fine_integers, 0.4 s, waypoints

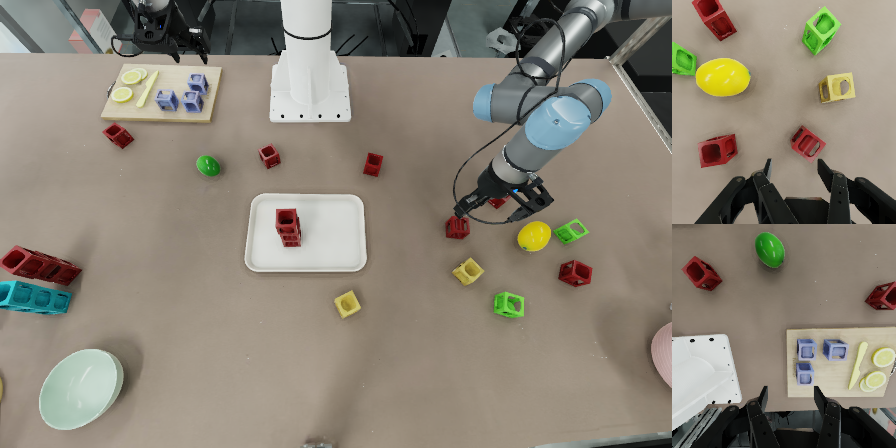R 63 -318 168, -26 2 -97, -7 -100 0, 72. L 492 401 74, 0 1 -100, 45 -89 -1, 72. Camera 804 10 700, -41 7 -91, 5 100 5
6269,-31846,16839,-31057,1036,4096,7165,49164,40118,7358,-30482,-7333,-16,7208

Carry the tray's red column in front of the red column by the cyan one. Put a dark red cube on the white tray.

6269,-31840,16847,-31045,1029,4093,7149,42713,53334,8260,-29725,-9957,6,7197
